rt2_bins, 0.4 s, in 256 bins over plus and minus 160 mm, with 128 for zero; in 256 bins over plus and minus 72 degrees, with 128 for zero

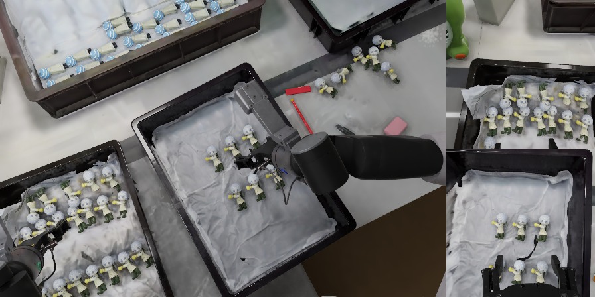R 377 -143 143, 42 11 -90, 14 -99 -6, 70. L 399 309 139, 44 2 -90, 6 -100 0, 70. Camera 174 28 961, 27 -13 -95, -43 -90 0

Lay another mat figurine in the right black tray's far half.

1 128 128 128 128 128 128 1 128 128 128 128 128 128 0
